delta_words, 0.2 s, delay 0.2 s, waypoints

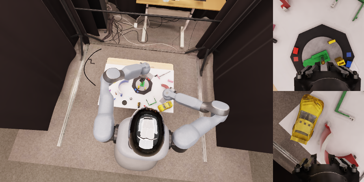R 333 1288 376, 24 94 24, -71 0 70, 30. L 81 1311 533, 0 100 0, -59 0 -81, 18. Camera 1400, 1 95 31, 100 -1 0

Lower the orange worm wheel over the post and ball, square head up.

R right 0 tipaway 0 close 1 L left 3 up 12 near 1 tipaway 0 open 3
